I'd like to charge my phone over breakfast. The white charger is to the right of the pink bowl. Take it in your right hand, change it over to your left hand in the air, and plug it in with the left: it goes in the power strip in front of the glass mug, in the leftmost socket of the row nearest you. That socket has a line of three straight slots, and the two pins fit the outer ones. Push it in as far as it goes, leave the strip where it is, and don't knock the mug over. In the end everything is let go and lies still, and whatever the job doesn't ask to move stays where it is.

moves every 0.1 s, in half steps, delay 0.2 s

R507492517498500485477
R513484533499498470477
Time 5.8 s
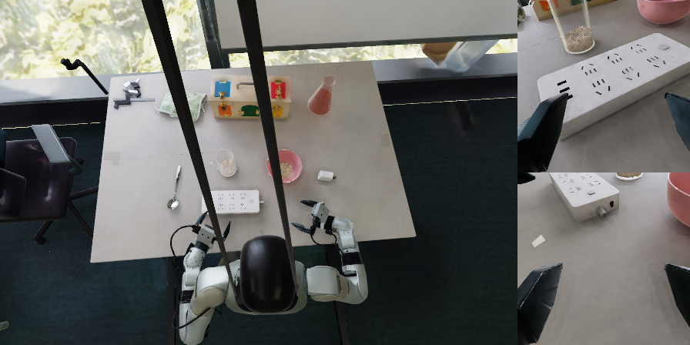C571 R533749299415537537544513589083e572723238 L462746296537529588591511459083e449723210

R521480542498496458486
R521482540494498457500
R528486540492498456500
R532488541492498456500
R537490543492498456500
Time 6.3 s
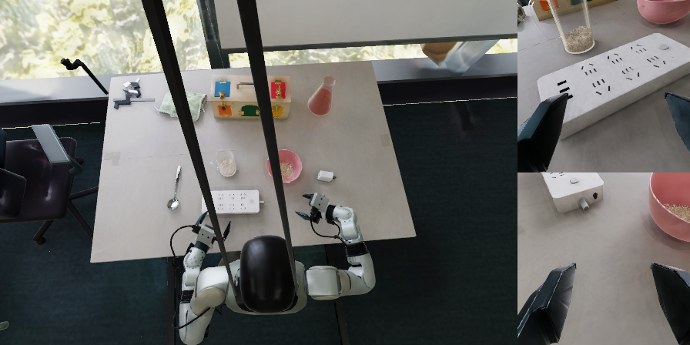C571 R537744308427559534543501590060e576717247 L462746296537529588591511459083e449723210

R540494539491498455500
R547498539491498455500
R551500538488496457500
R557500540488496457500
R561500541491496455500
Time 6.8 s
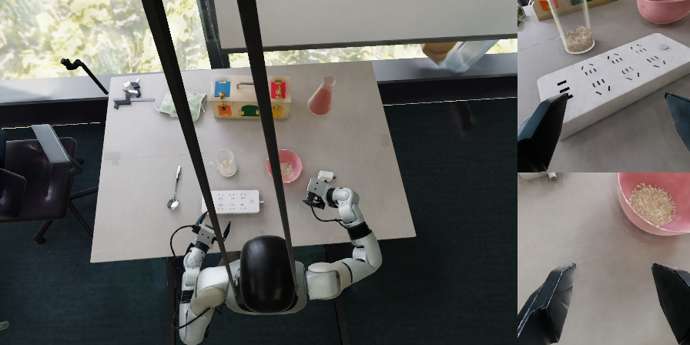C571 R543740318447580528537492593060e577708261 L462746296537529588591511459083e449723210

R567504541491494455500
R569502542491492455500
R569504540490492457500
R562504531493492462500
R555504525493492469500
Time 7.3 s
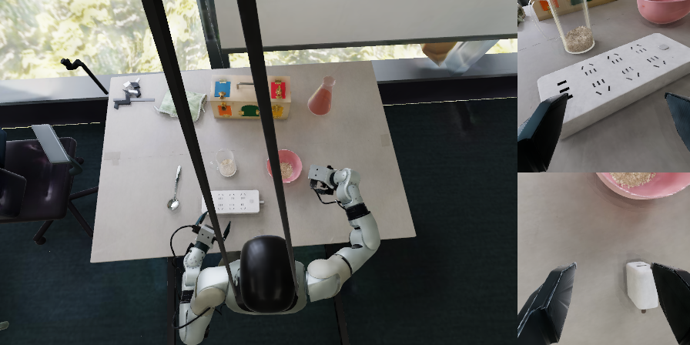C571 R554739327473594519526488596060e574700272 L462746296537529588591511459083e449723210

R546500522495494475500e484472524
R535498521498496480500e485474521
R531498514498498487500
R524498511498498491500
R519494514500496492500
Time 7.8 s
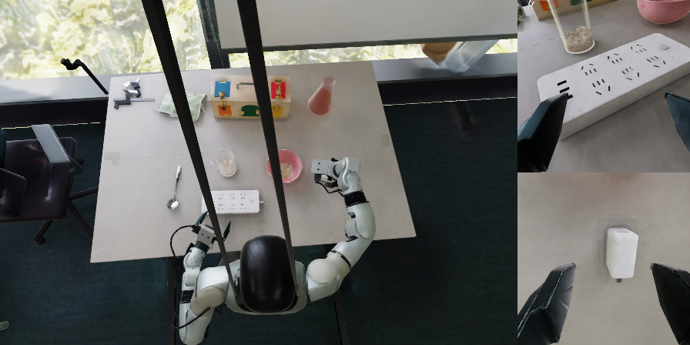C571 R563740331490599514518488598060e570696278 L462746296537529588591511459083e449723210

R519492514501496490500
R523492515501498490500
R519492514501498490500
R514492510500500494500
R508492507
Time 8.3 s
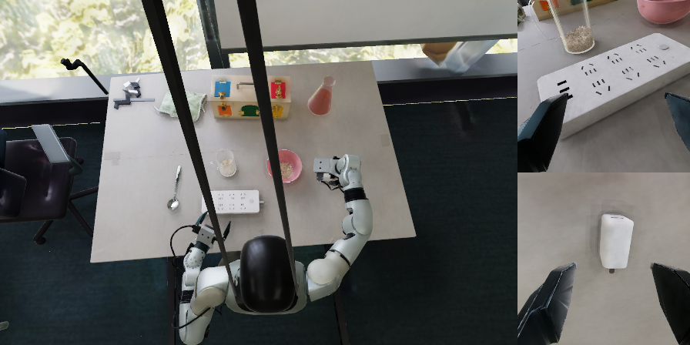C571 R566740334495599513514488598060e567695280 L462746296537529588591511459083e449723210

R505490506
R505490506
R505488506
R505492506
R503494503
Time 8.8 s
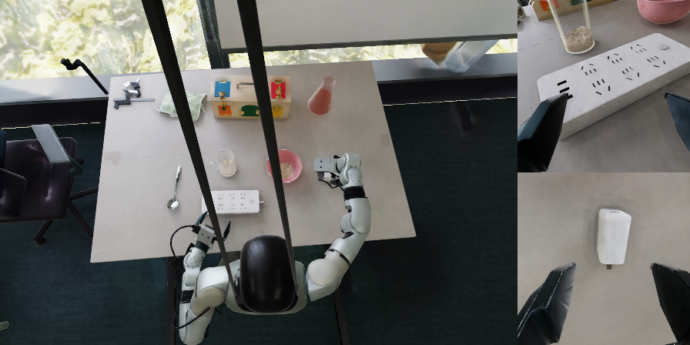C571 R567740334496599512514488598060e566695281 L462746296537529588591511459083e449723210

hold
hold
hold
R500530500499504496500
R501560502496508493500
R504568501494508492500
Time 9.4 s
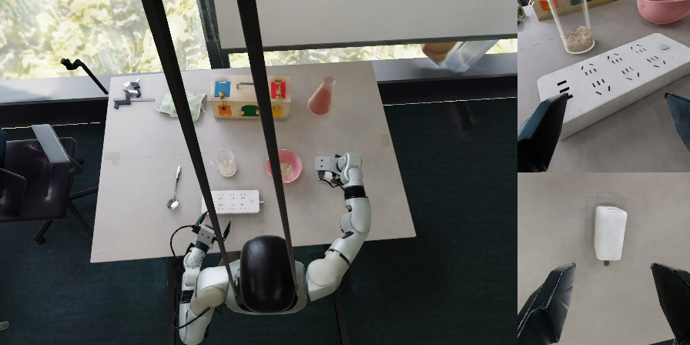C571 R567740334497599512514488598060e565696282 L462746296537529588591511459083e449723210

R512558502496508493500
R512552502498504493500
R509540498497502495500
R509526497
R507512498499502498460
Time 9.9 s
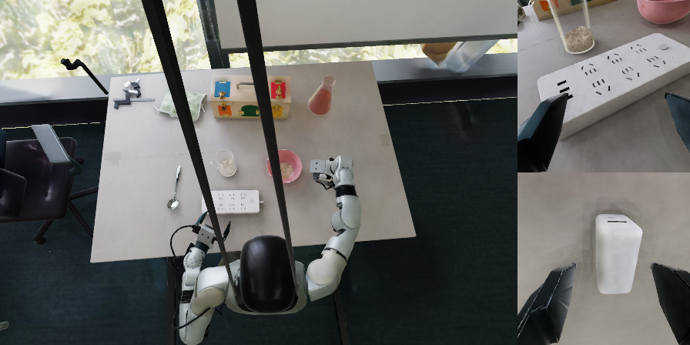C571 R566753335501600510517490598060e561699284 L462746296537529588591511459083e449723210

R502508499499500498460
R502502501501500498466
R502502499501500498485
R502502499501500498486
R502502499501500498486
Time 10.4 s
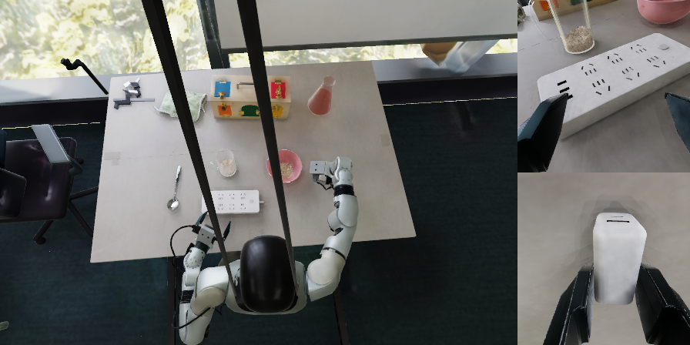C571 R567754335502600509517490598027e559700285 L462746296537529588591511459083e449723210

R502502499498500499486
R501472498503500503490
R499442496506500508490
R493434496507498511490
R467450513520494510490 L513494512497506489466
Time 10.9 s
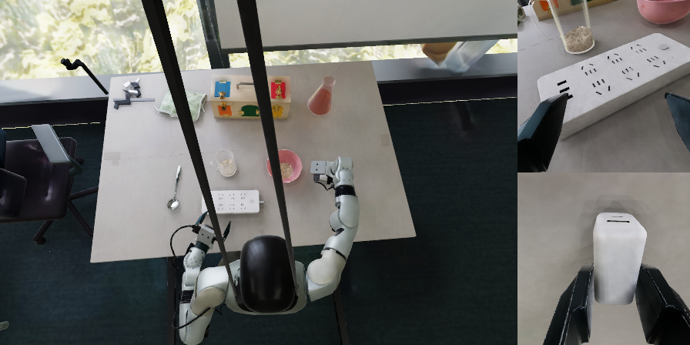C571 R570750334504599511519488598027e562699283 L462746296537529588591511459083e449723211

R466460523532496504490 L528488523494514477466
R465464531544496501490 L539486531491518468478
R463466533548496500490 L541486529487520467495
R461466532551496499490 L540488527485520466500
R464462531552498499490 L540488527485520466500
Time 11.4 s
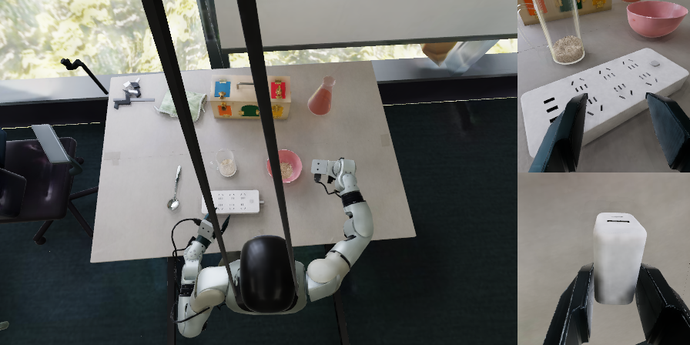C571 R565742337502595531515469594027e570698277 L468744301548525584587497451049e446726217

R466460529553498497490 L542488527483520468500
R469458528553498497490 L542486527482522470500
R470456524553498497490 L542484527482524470500
R470454522553498497490e510512482 L542484527482524470500
R470452518554498495490e507514483 L544480528480524471500
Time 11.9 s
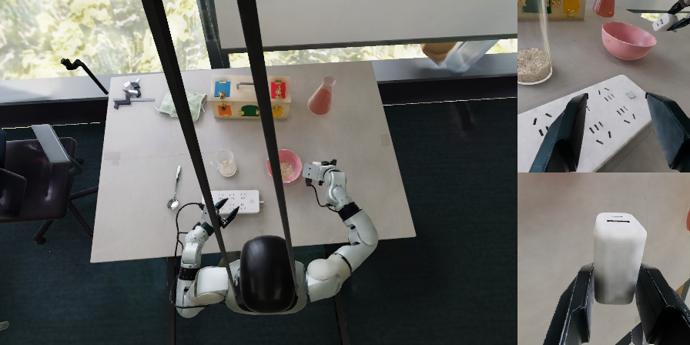C571 R558739341502579561512439578027e573702272 L477740308566520573575474439049e443731230

R469454514554498495490 L544480526479524473500
R469462507551498497490 L544480526476524474500
R467458507553498497490 L542478525476524474500
R469452505556498496490 L542476525476524474500
R468452501556498496490 L542476525476524476500
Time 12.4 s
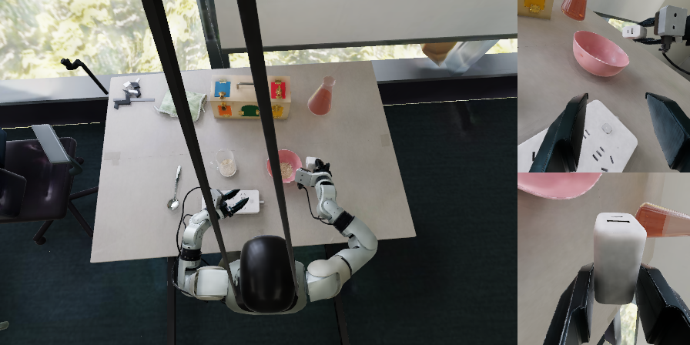C571 R551733342503553585510415552027e574707268 L487735315581514557556452433049e443732245

R470454497554498495490 L544472526474524475500
R466454494553498497490 L546470527474524475500
R467454490553498497490 L545470524473524477500
R466456488553498497490 L544468526473524477500
R465456483554498495490 L542466525471522479500
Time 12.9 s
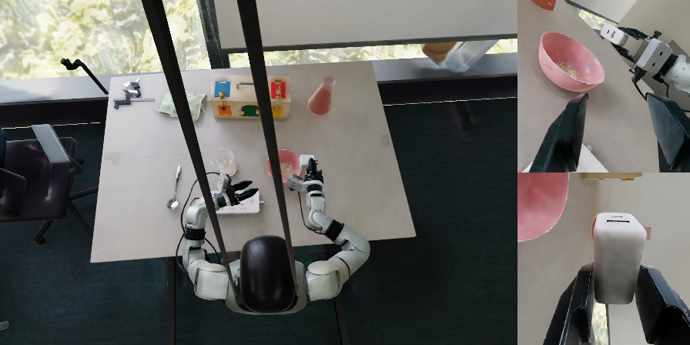C571 R544727341502519598507402519027e570715265 L497729321591509541536433435049e446730261

R468456482554498495490 L545464524471522479500
R467458478553498497490 L543462523468520480500
R468462476551498497490 L544462522470520481500
R476472482536498498490 L529470515479514485500
R480474483532500497490 L524474511481512488500
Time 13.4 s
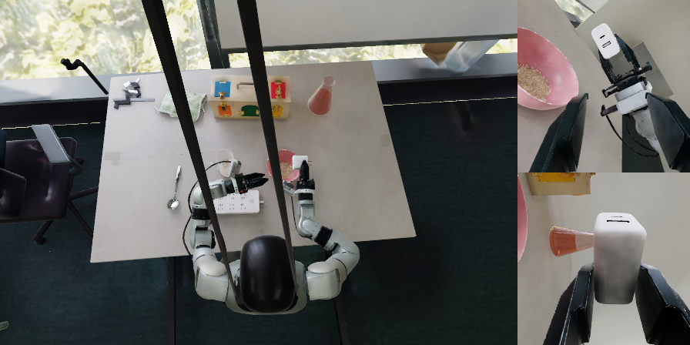C571 R536721337502483599505402483027e565723263 L507723326597503526517416448049e452724274

R479474481532500499490 L524468511483512488500
R477478479530500499490 L528464513483512487500
R486482483523500499490 L520470510489508488500
R486482485519498499490 L511478505496506493500
R486484485518498501490 L508478502
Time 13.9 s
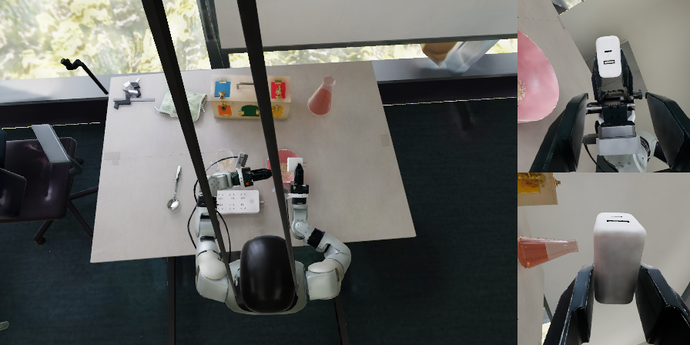C571 R532718334501464593503407464027e560727262 L511720329598500519508409459049e456719281

R486484485518498501490 L506480502
R486486483518498501490 L503480503
R486486483518498501490 L503480503
R486484483518500501490 L503480503
R491488489513500500490 L501486502
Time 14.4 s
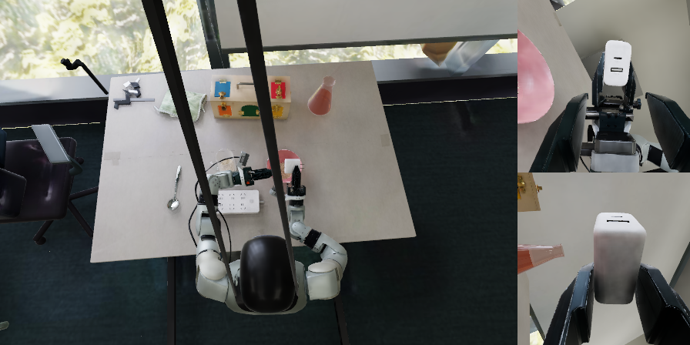C571 R530716332500453588503412453027e558728262 L512720329598499518506409460049e456718282

R496490493508500500490 L501490502
R499492496 L500494500
R499492496
R499492496
R499492496
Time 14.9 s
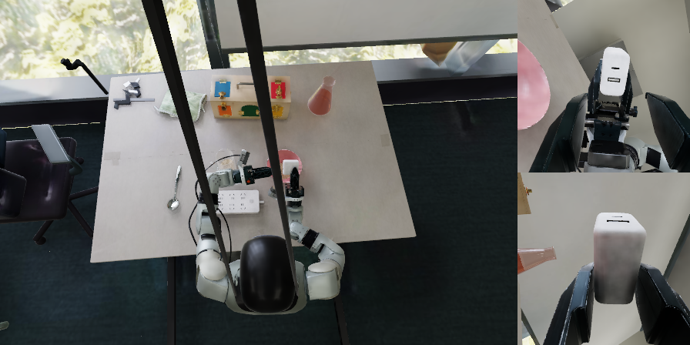C571 R529716331500450586503414450027e557729262 L512718329598498517505409459049e457717282

R499492496
R499496496
hold
hold
hold
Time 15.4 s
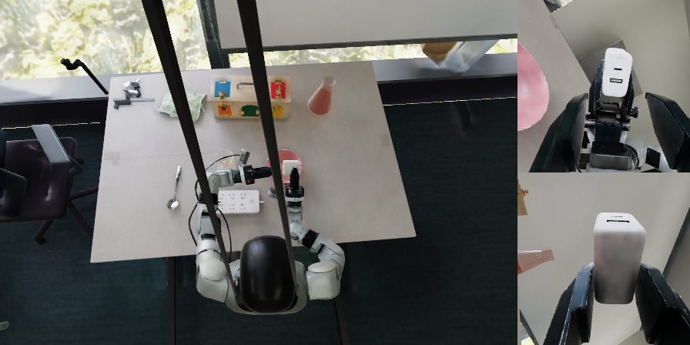C571 R529715330500448586503414448027e556729261 L512718329598498517505409458049e457717283

hold
L530494505508500500500
L560488510516500501500
L559488514518500501500
L548496513511498503500
L540502512505498504500
L535500508
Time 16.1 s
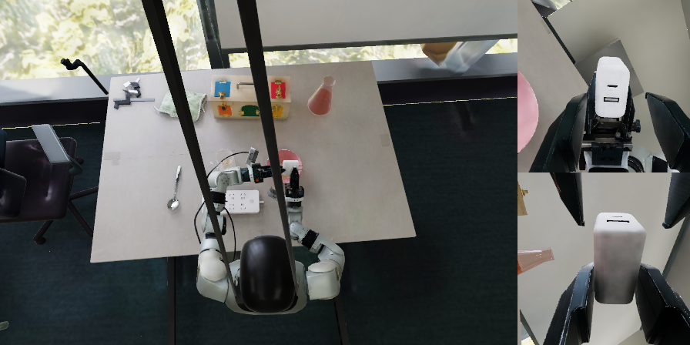C571 R529715330500448586504414448027e556729261 L520716330598495517504412452049e461716284

L521502506
L511504503503500505463
L508502500503502503463
L506502502501502502476
L504498499501502502485
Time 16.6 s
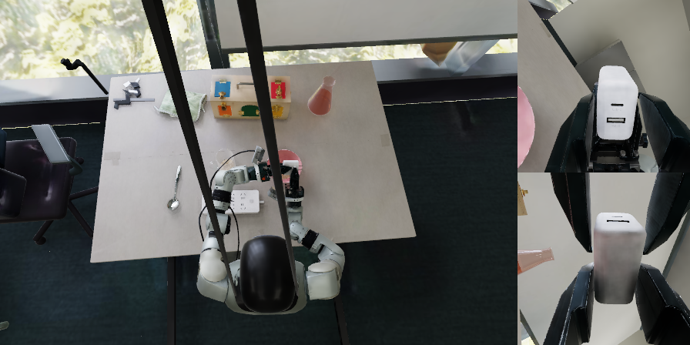C571 R529714330500448585503415448027e556729261 L525716331598496518505413451028e464715285

L504498499501500502485
L504498499501500502485
R499500502498500499528
R498502501498500499528
R498500499500500500521
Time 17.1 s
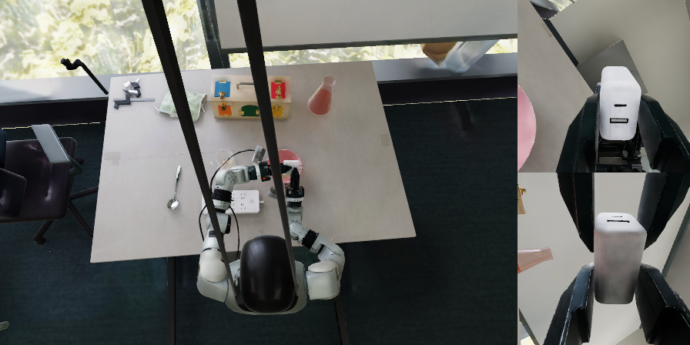C571 R529714330501448586504415448034e556729261 L525716331598497517506413451027e465715285

R500500500
hold
hold
hold
R501514475
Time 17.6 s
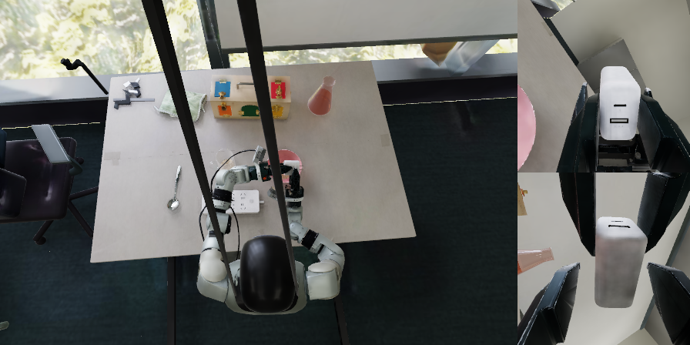C571 R528715330500448586504414448054e556730260 L525716331598497517506413451027e465715285

R503530449
R500530446
R519512458 L486506490507506512490
R539498468 L473512479513512525490
R562486475 L463516472519516535490
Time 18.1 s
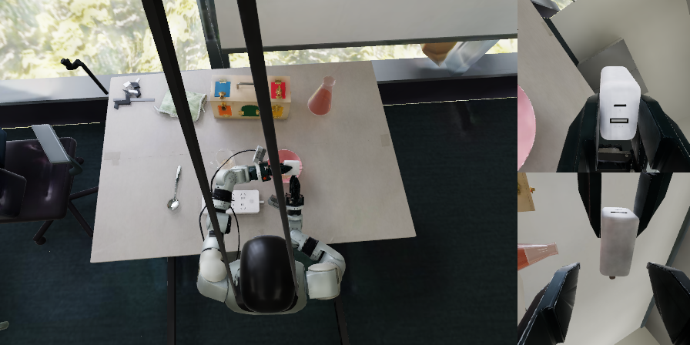C571 R530719323501449586503414449054e559730255 L525716331599498517507413451027e463714285

R574478483 L462518468520518537490
R550484492 L475512478513512525490
R524490497 L475514478511512526490
R504498499 L470514476512514529490
R504502499 L455518476516516536490
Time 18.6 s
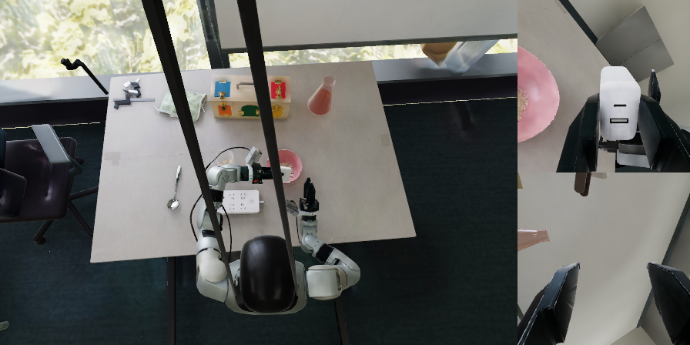C571 R541716319500447585503415447054e567727249 L517719326598519507519423439027e457711285

R504504499 L456520472518516537490
R504504499 L454520473518516539490
R504504501 L454520473516518538490
L451522477516518538490
L449524476514518536490
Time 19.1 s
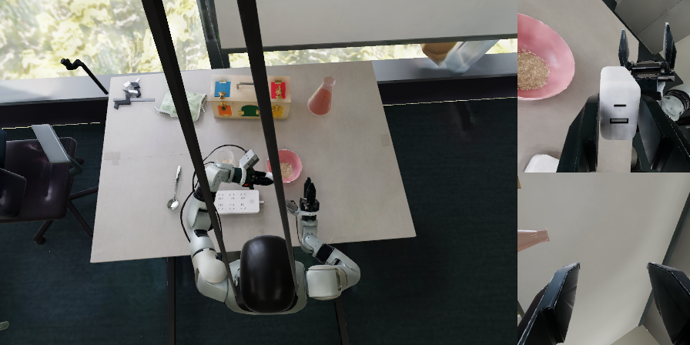C571 R541716319501448585504415448054e567727249 L507722321589545499530439427027e450706285

L446522479516518536490
L448520480516518536490
L447520482518518537490
L444522483516518536490
L442520485516520536490
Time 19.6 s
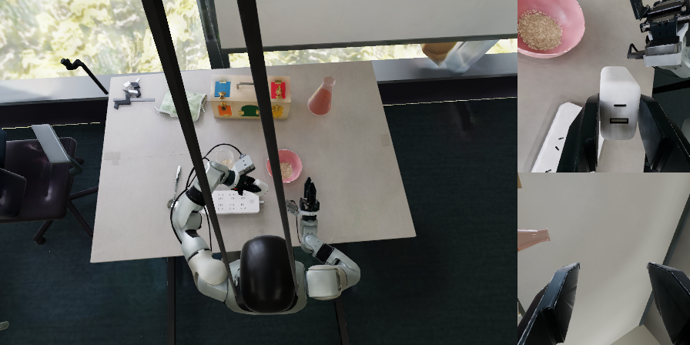C571 R541716319501448585504415448054e567727249 L496726315573568493532457416027e443699284

L439520486517520534490
L439520486519520535490
L437520487519520535490
L438518490519520535490
L436516491519520533490
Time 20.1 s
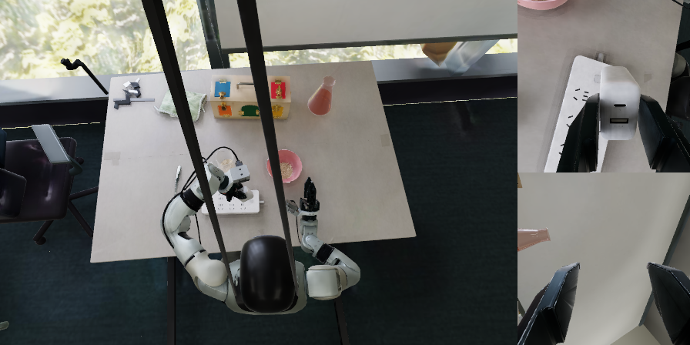C571 R541717319501448585504415448054e567727249 L484730310551585492526475407027e437692281

L433518492521520534490e475470474
L433516494521520534490e475470472
L457512497512514522490
L464514495509512517490
L460512500513510519490
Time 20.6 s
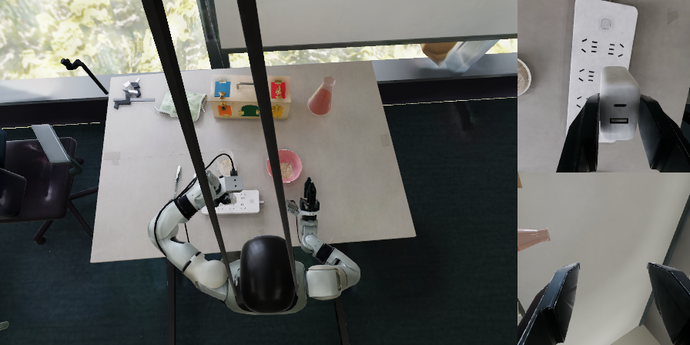C571 R541717319501448585504415448054e567727249 L471733307528596496513492401027e432687276

L456510501515512519490
L471506506511506512490
L479508508508502509490
L483512509507500506490
L481516509507500506490
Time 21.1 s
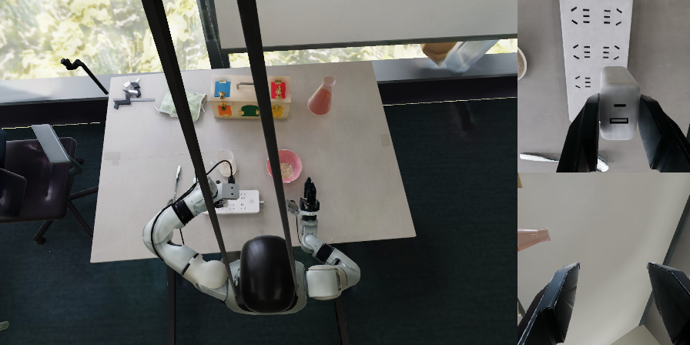C571 R541717319501448585504415448054e567727249 L465735306518598499505498400027e430685273

L484512510507500504490
L487512509506498502490
L491514510
L491516510504494501490
L493514510
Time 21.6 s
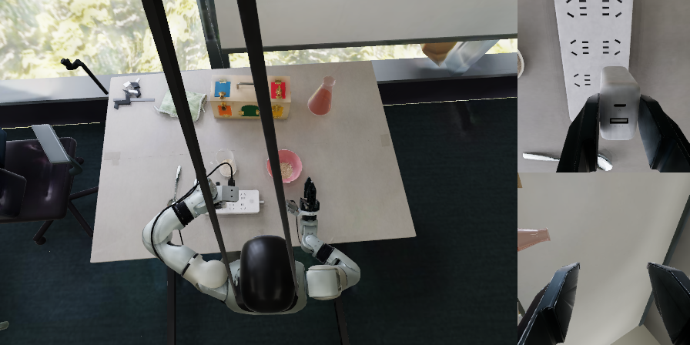C571 R541717319501448585504415448054e567727249 L464738305516599500503500400027e430686273

L491510510
L491506508
L491502508
L491502508
L491502510
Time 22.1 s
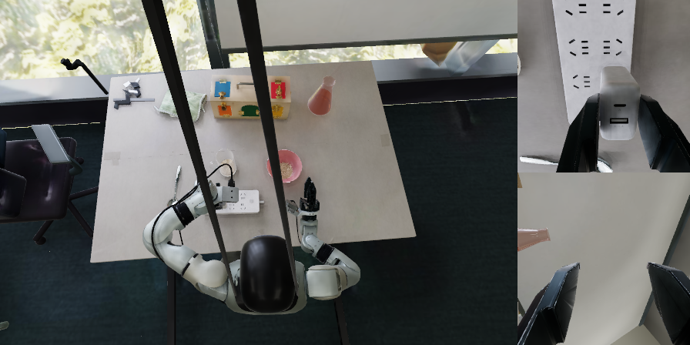C571 R541717319501448585504415448054e567727249 L464739305516599501503500400027e430687273

L491502510
L493500508
L496498507
L497498503
hold
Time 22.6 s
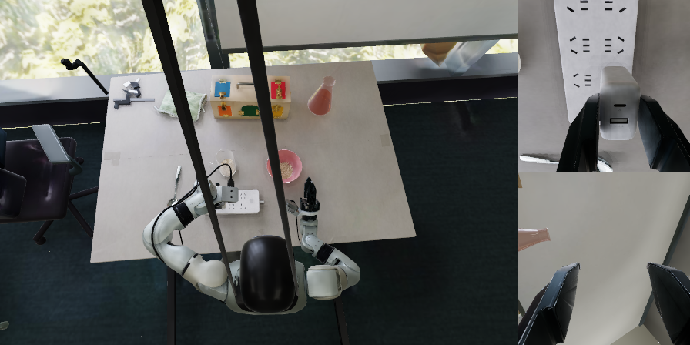C571 R541717319501448585504415448054e567727249 L463740306516599502504501400027e430687273

hold
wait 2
L499504504499502498490
L500508506
L500512506
L503512503
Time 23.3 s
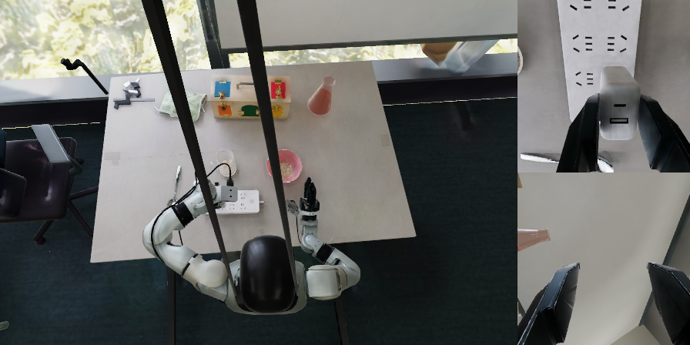C571 R541717319501448585504415448054e567727249 L463740307516599502504501400027e430688273

L502512501
L501512498
L501514498
L502514499
L502510499
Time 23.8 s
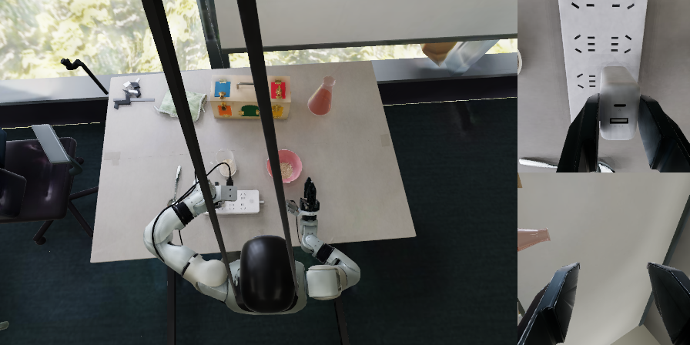C571 R541717319501448585504415448054e567727249 L463742307517599502504501400027e430689273

L502510499
L502510499
L502510499
L502510499
L502510499
L502510499
L502510499
L503510497
L501506496
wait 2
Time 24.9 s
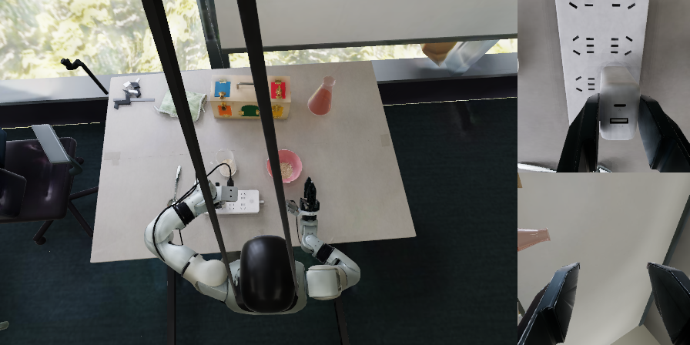C571 R541717319501448585504415448054e567727249 L463744307517599502504501400027e430690273

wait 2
L500506500
L500512500
L500518500
L500518500
L500514500
L500510500
L500508500
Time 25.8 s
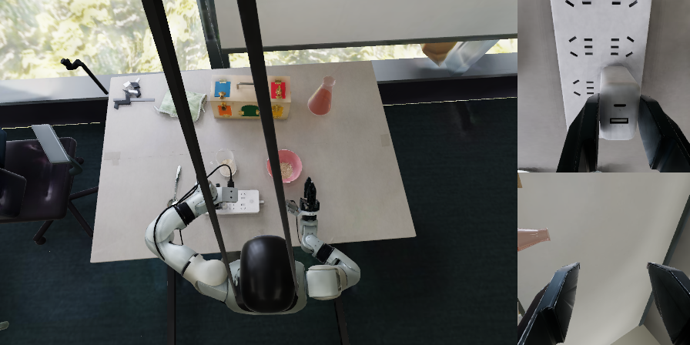C571 R541717319501448585504415448054e567727249 L463747307517599501504501400027e430691273

L500506500
L498504499500500500524
L498502499500500500524
L499500498500500500518
L498496499
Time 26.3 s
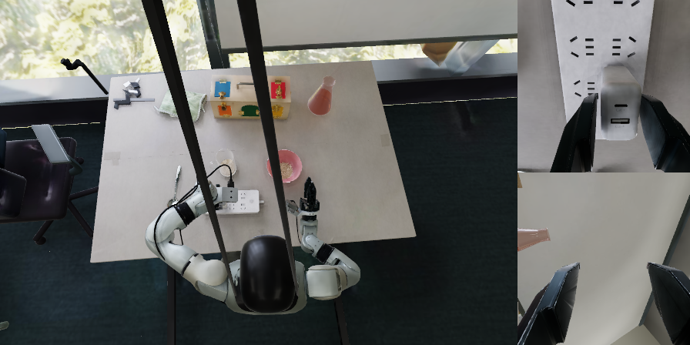C571 R541717319501448585504415448054e567727249 L463747307517599502504501400047e430690273

L492468500
L487444500
L485418500
L487410496
L493438496
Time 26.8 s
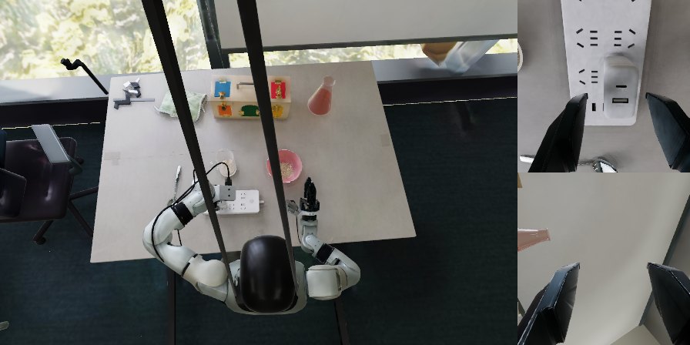C571 R541717319501448585504415448054e567727249 L461739308516599503505502400050e429687272

L499472498
L501496498
hold
L501496502
hold
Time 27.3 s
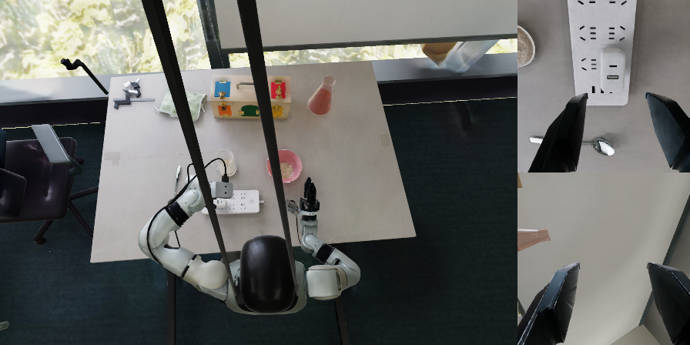C571 R541717319501448585504415448054e567727249 L460732307516599502504501400050e429683270

hold
hold
hold
hold
hold
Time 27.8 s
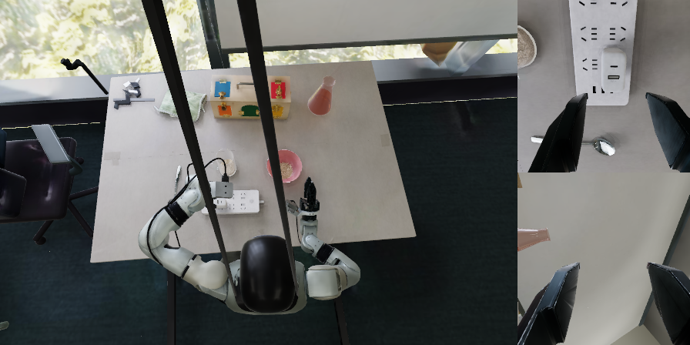C571 R541717319501448585504415448054e567727249 L460731307517599502504502400050e429683271

hold
hold
hold
hold
hold
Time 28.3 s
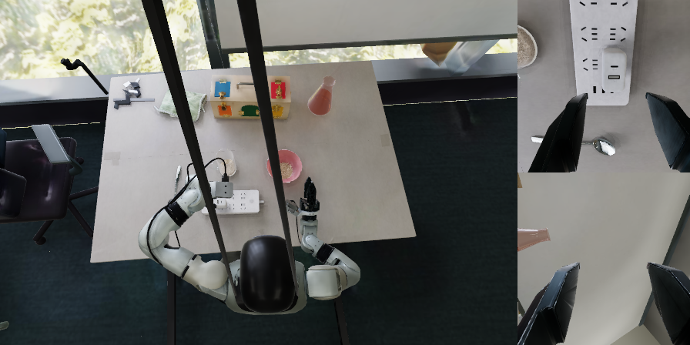C571 R541717319501448585504415448054e567727249 L460731307517599502504502400050e429683271

hold
hold
hold
hold
hold
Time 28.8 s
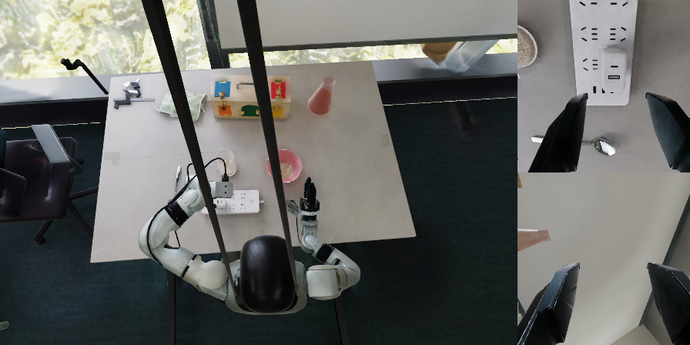C571 R541717319501448585504415448054e567727249 L460731307517599502504502400050e429683271

done
